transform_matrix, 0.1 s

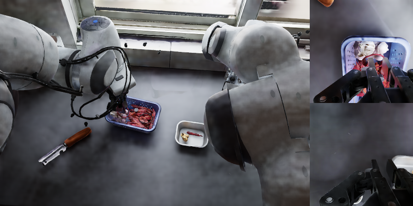R 411 -192 51, -68 22 -70, 8 97 22, 20. L 484 106 59, -10 -11 -99, 98 -16 -9, 18. Camera 3 -32 966, 48 4 -87, 8 -100 0
right matrix: -0.726 0.082 -0.682 0.411 -0.093 0.972 0.216 -0.192 0.681 0.220 -0.698 0.051; gripper: 0.020
left matrix: 0.153 0.983 -0.105 0.484 0.981 -0.165 -0.107 0.106 -0.123 -0.086 -0.989 0.059; gripper: 0.018

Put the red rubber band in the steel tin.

right matrix: -0.720 0.077 -0.690 0.417 -0.152 0.952 0.265 -0.173 0.678 0.295 -0.674 0.059
left matrix: 0.152 0.982 -0.109 0.492 0.979 -0.165 -0.122 0.100 -0.138 -0.088 -0.987 0.051
